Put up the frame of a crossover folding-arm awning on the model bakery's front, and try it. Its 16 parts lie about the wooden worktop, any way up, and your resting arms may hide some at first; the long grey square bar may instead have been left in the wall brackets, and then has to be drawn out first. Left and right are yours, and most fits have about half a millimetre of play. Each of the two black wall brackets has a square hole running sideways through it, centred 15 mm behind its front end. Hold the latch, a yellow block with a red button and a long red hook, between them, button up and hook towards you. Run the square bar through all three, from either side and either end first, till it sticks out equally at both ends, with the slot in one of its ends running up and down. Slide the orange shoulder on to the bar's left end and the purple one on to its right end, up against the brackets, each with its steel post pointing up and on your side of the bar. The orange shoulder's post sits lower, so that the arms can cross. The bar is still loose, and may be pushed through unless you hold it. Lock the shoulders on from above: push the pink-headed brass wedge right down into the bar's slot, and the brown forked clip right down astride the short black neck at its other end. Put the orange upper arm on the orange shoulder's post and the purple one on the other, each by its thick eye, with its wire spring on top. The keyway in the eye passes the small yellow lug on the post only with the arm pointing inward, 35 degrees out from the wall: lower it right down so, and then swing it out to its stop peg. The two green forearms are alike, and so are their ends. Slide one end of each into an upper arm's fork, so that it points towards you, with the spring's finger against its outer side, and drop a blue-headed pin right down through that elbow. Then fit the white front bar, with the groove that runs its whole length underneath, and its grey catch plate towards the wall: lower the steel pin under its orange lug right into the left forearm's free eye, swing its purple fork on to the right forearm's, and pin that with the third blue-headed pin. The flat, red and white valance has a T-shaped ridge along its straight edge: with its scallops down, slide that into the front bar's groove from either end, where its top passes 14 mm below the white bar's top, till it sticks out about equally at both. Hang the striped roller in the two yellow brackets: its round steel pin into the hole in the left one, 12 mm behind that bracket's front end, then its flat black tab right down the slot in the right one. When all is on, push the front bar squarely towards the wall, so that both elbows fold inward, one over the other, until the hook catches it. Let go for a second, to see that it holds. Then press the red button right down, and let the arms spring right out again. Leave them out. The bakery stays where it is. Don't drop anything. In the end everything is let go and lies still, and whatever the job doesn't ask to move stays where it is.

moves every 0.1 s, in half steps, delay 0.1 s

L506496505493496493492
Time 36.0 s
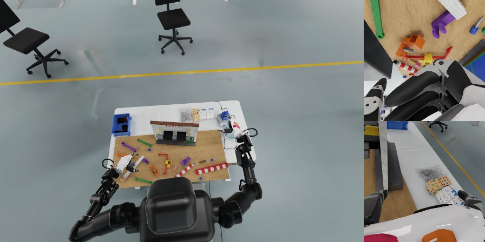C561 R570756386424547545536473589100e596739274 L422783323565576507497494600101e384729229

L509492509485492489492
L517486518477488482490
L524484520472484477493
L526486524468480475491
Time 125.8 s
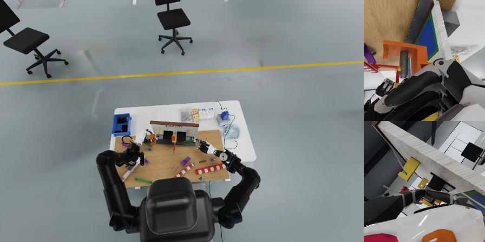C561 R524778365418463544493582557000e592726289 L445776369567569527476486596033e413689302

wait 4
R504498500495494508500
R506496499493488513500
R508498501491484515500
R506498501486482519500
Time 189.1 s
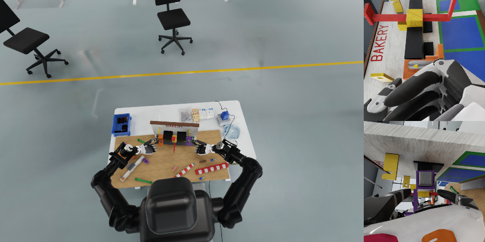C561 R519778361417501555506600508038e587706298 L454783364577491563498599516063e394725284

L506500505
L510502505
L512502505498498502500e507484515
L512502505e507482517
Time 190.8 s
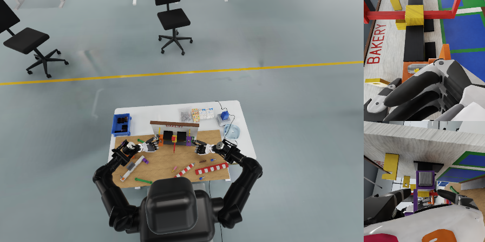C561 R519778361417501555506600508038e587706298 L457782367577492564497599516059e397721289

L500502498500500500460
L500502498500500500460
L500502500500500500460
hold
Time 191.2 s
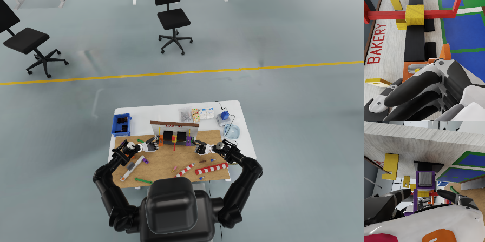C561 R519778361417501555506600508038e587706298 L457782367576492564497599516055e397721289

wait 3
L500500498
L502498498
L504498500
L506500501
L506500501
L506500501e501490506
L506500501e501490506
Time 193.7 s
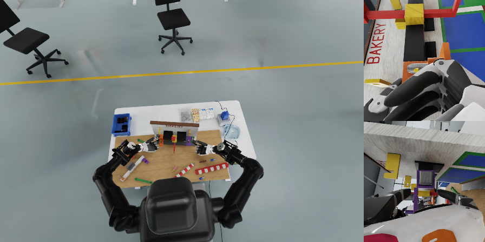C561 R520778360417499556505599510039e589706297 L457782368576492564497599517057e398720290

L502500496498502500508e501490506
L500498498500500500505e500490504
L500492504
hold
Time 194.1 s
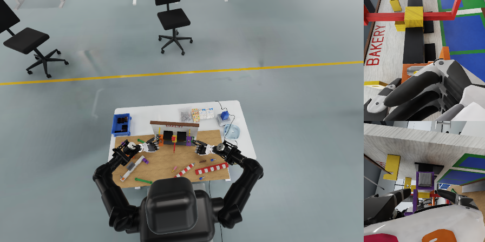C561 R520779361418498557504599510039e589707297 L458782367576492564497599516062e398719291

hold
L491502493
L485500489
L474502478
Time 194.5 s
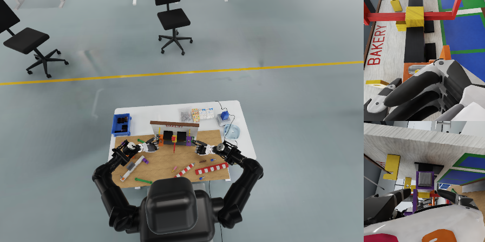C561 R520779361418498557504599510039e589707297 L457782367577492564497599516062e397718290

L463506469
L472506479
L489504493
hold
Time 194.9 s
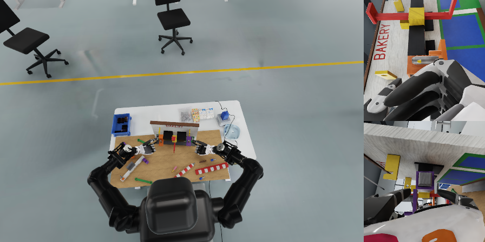C561 R520779361418498557504599510039e589707297 L452783363576492564497599516062e393717287

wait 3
R492500505
R483500511
R485500511
R487498511
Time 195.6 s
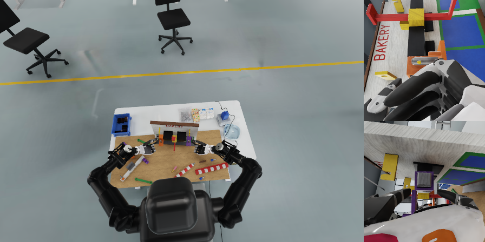C561 R518779362418498557504599510039e587708298 L452783363577492564497599516062e393717287

R489498511
R487498511
R489498507
R489498507
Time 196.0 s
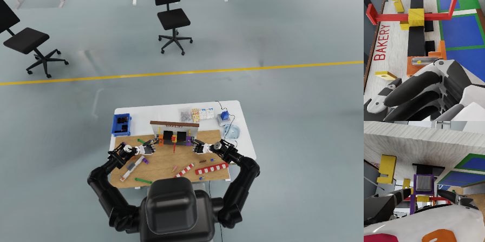C561 R516779363418498557504599510039e585708299 L452783363576492564497599516062e393717287

R489498509
R493498507500498498493
R498498504500498498493
hold
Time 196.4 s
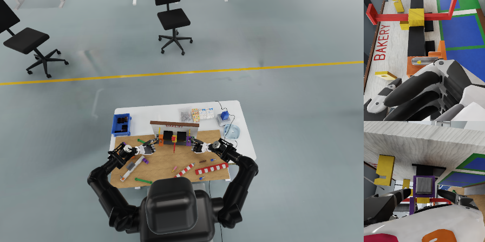C561 R514779364418498557504599510038e584709300 L452783363576492564497599516062e393717287

hold
hold
hold
R502500500500500500466
R502500500500500500466
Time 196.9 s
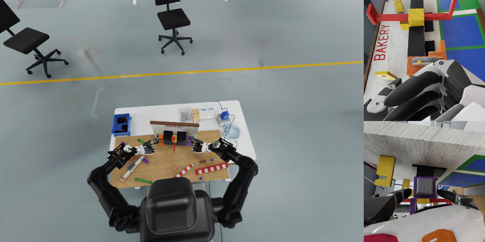C561 R514778365417498556505599510033e584708300 L452783363576492564497599516062e393717287

R502500500500500500475
R500500500500500500475
R500500500500500500475
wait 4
R496500500
R494498499
R492498499
R490498501
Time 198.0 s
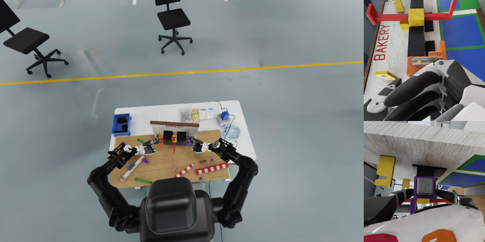C561 R514778365417498556505599510029e584708300 L452783363576492564497599516063e393717287

R492498501
R492498499
R494498499
R496498500
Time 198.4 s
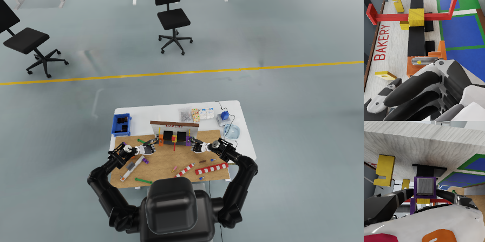C561 R513778365418499557505599510029e583708301 L452783363576492564497599516063e392716286

R496498500
R496498500
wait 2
R500500500 L491488489500502504496
L484476479501506508500
R502500500500500500514 L471466463502512520493
R502500500500500500507 L464462449504518528494
R502500500500500500512 L467456443507526535490
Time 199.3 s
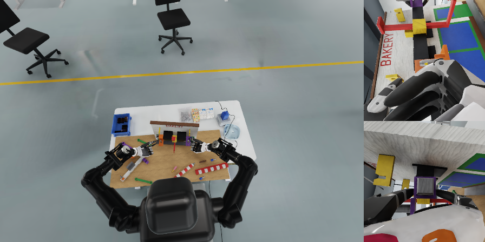C561 R513778365418498557505599510029e583708301 L450780357580498560491598516062e389712284

R502500500500500500509 L469458439507530539493
R502500500500500500510 L483456442511532535491
R502502500500500500508 L495456445513534533493e492430481
R510502495500500500505 L509460449516538527491e497436488
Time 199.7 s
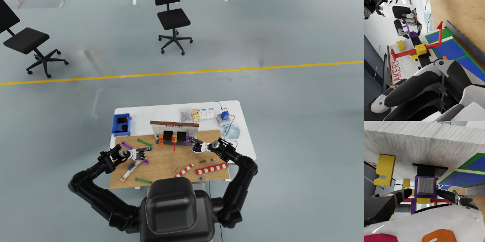C561 R513778365417498556505599510037e584708300 L444773341590521538468591526046e383698278

R517502489 L524450460524542522493
R532504481 L539460467531540511495
R542504476 L549470472534536499500
R539510469506494495500 L558482483533528491500
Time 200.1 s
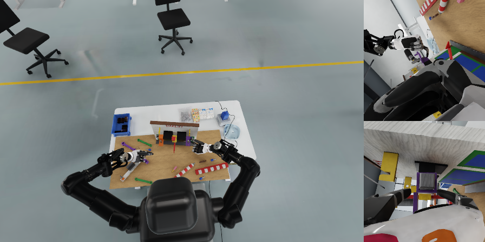C561 R516778362417498556504599510038e586707299 L450766333595527516468580552035e383690276

R529514464513488489500 L563492493529522485500e505516512
R513518463519478484500 L564502498521514486500
R501520464526472480500 L566506502515508489500
R491520467530470479496 L556508501507506493500
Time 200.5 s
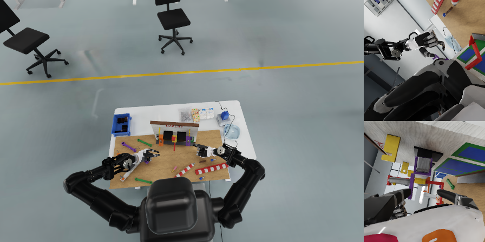C561 R521781354410500545511597523038e590706296 L461764333598516509482569570035e383693278

R487520467530468477500 L546508498
R483520468530466475500 L524504502
R479520470532466475500 L510502501
R476518474532468477500
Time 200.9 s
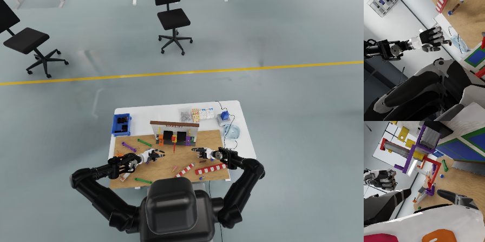C561 R518786347403509523520585549038e588705297 L469765332599514506486569571035e386695282

R476518474532468477500
R474520474534468477500
R474520474532468477500
R472520471532468477494
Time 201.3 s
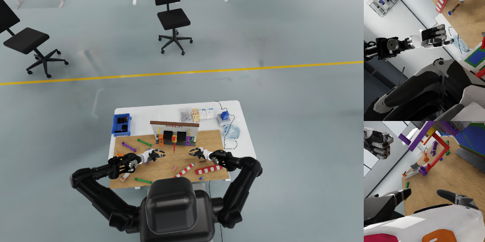C561 R514791342403524504519566573038e584704300 L469765332599514506486569571035e386696282

R470518473534468477494e479508512
R468520473534466477500e477510514
R470520473532468477500
R468522471532468477500
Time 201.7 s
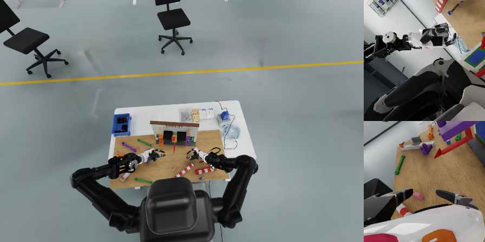C561 R509795337410542490509542590033e579705303 L469765333599514506486569571035e386696282

R464520473534466479500
R462522471534464479500
R460522470532464479500
R459524468532464479500
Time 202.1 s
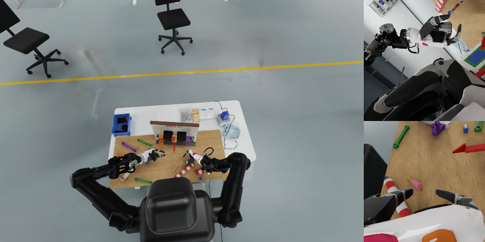C561 R504800333420558483494520598033e571706306 L469765333599514506486569571035e386696282

R459526468532464479500
R459528468530466481500e534578481
R466532477532472483500e521576484
R468538479529474485500e493564489
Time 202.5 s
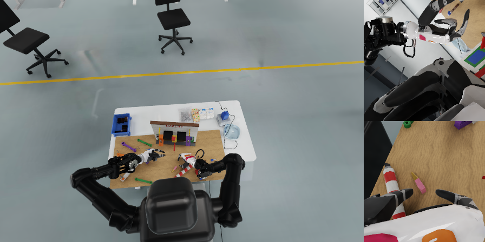C561 R496804327434572478470501595033e567713307 L469765333599514506486569571035e386696282

R468538475521478488500
R475536482513484491500
R483536486506490495500
R493522493504496498500e503528490
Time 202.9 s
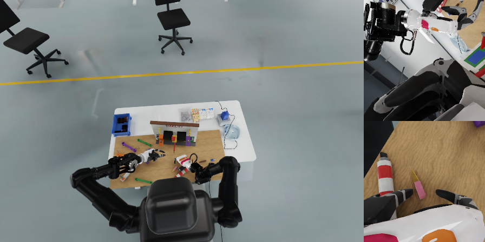C561 R490812324446582482454488588033e564723306 L469765333599514506486569571035e386696282

R498510496e511518491
R504504500
hold
hold
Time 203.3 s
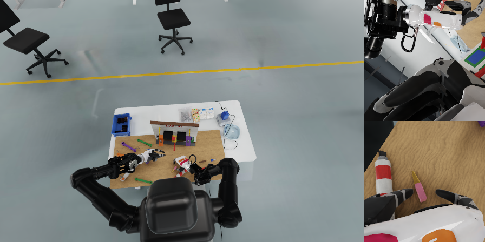C561 R489814323446582483453487587033e564727305 L469765333599514506486569571035e386696282

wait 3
R502516500
R502530500498498500500
R500536498
R498534500e514546475
R498528498e521544472
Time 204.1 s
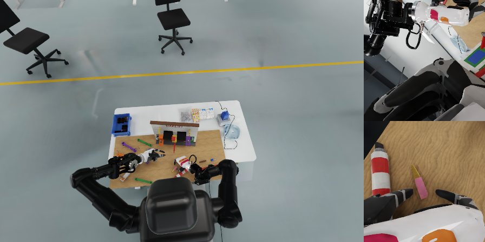C561 R489819324446582482451488587033e564731303 L469765333599514506486569571035e386696282

R506526499
R502514498500502498490
R496502498500500500490
R496498496e505506494
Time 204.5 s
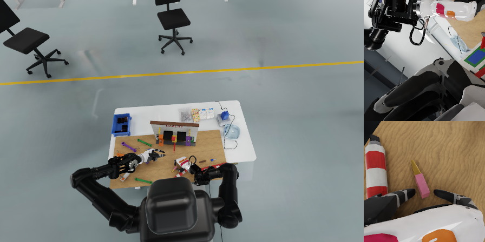C561 R490823324447583482453488587024e566736300 L469765333599514506486569571035e386696282

hold
hold
hold
R498500500500498500493
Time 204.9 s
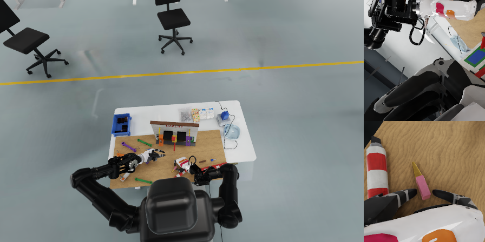C561 R490823324446582482452488587022e567737300 L469765333599514506486569571035e386696282

R498500500500498500493
hold
hold
hold
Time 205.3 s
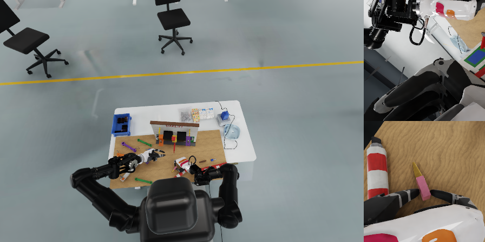C561 R490823323446582481452488587015e567737300 L469765333599514506486569571035e386696282

hold
R500500500500500500487
R500500500500500500487
R500500500500500500493
R500500500500500500494
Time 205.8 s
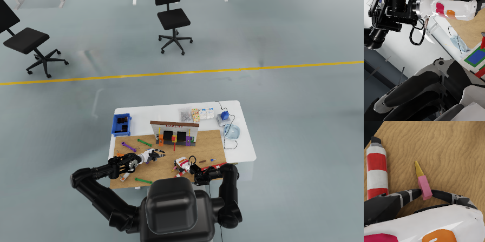C561 R490823324447582481452488587011e567737300 L469765333599514506486569571035e386696282

R500500500500500500494
R500494500
R500490500
R500480502
R502472502e527500490
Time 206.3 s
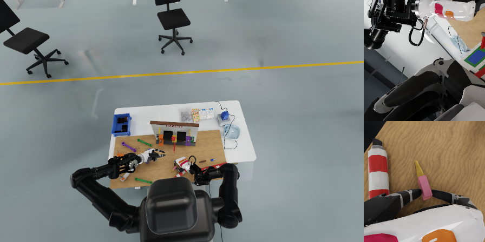C561 R489822323447582481452488587011e567736300 L469765333599514506486569571035e386696282

R502466502e533500489
R506470499
R502482498
R500492502
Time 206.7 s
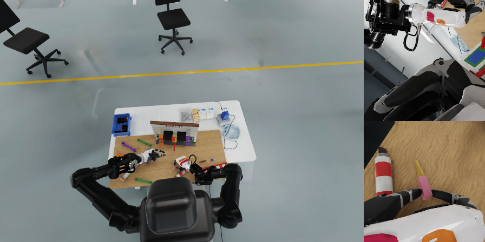C561 R490816323447582481452488587011e572734299 L469765333599514506486569571034e386696282

hold
hold
R500480502502496498494 L488492499
R498460504506490497494 L476482498
R491438511513478491494 L450486498
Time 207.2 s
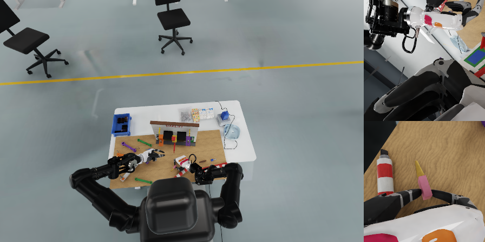C561 R489813324448583481450488586011e572731300 L468765332599514506486569571034e385695281

R489426515517468487494 L432494496
R484410521521460486494e508426521 L418502499
R484406521524456482494e505422516 L414506498
R482406525525456484494 L422508497
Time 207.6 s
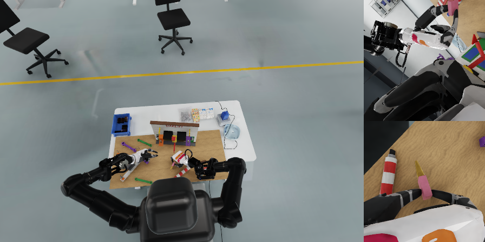C561 R487798326462590480429485568010e573718304 L455763331599513505487568572034e381692273

R482406525525456484494 L432508496
R484412523523458484494 L448508497
R482416521523460486494 L458506498
R486430521519468488494 L478502498e493506483
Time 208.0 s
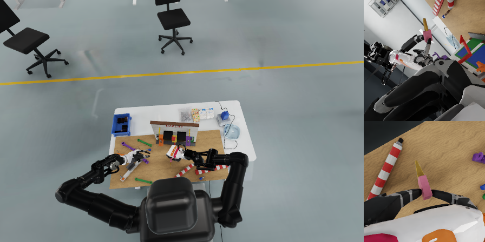C561 R484782329477596484411486543010e572704306 L444765331599514506486568572034e379691268

R488440517517472489494 L490502499e495508490
R491456513513478493494 L495508494
R491466509508484495494 L496504498
R495482506504492496494
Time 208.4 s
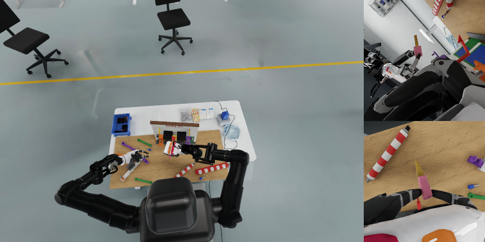C561 R482769333488599492403489520010e569694306 L442765331599513506486568572034e378692266

R496492502
hold
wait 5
L512490499500498498500
L524482498501498494500
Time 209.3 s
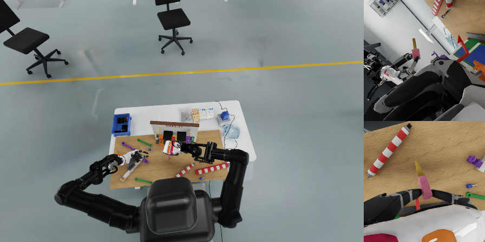C561 R481767334489599493402490518010e568692306 L442765331599514507485569571034e378692266

L553486495499496488500
L571496494499494484500
L587506488498496482500
L589512488496494482500
